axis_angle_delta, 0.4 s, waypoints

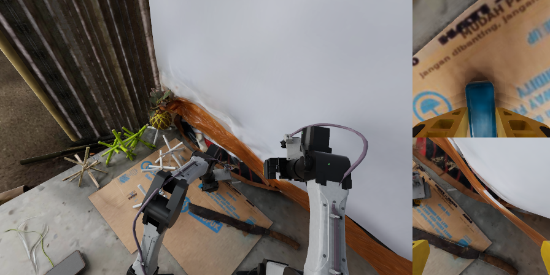R 278 -260 319, 49 -3 -87, -2 -100 2, 94. L 373 -42 24, 5 -25 -97, -99 -16 -1, 22. Camera -57 23 887, 64 -4 -77, -3 -100 3

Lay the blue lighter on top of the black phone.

right position: 0.0 0.0 0.0
left position: -0.6 0.7 4.5; rotation: 0.43 0.90 0.01 1.5; gripper: 0.5
